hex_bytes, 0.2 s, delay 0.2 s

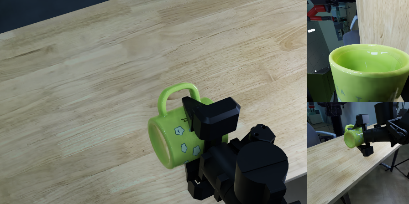R 52 591 262, -45 30 84, 1 94 -33, 78. Camera 721, 0 89 45, 100 0 0

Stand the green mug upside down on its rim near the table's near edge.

8078978167E884FC8429F
